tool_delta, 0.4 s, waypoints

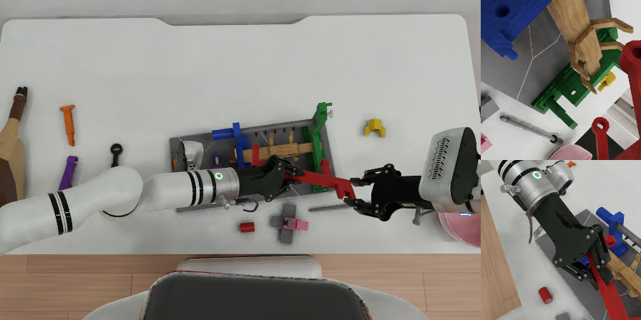R 187 628 83, -61 79 11, 37 16 91, 31. L 92 696 123, 87 47 17, 22 -67 71, 12. Camera 861, -2 98 22, 100 2 0

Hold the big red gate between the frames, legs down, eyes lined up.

R500500500500500500499 L505510497500504468488
